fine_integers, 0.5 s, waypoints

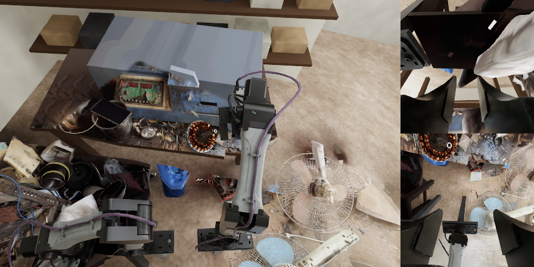R 278 -193 315, 47 2 -88, 2 -100 -1, 87. L 20 339 70, 0 2 -100, 13 99 2, 36. Camera -112 -42 984, 51 -3 -86, -5 -100 1
27773,-19278,31476,-30336,-296,-7625,8687,1987,33886,7044,-1971,-31332,-262,3576

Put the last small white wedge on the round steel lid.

27759,-19286,31490,-30337,-294,-7629,8699,-1199,36313,1475,8454,-33123,-1443,3626
